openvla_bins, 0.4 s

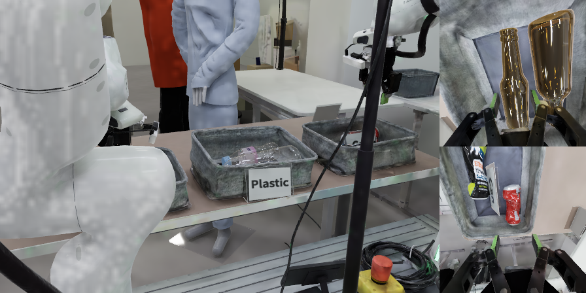R 479 -149 1190, 4 87 49, -42 -43 80, 65. L -258 85 936, -2 89 45, 20 45 -87, 64. Camera 438, 0 -94 -34

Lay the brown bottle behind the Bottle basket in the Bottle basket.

128 128 128 128 128 128 197 128 82 107 128 128 128 197
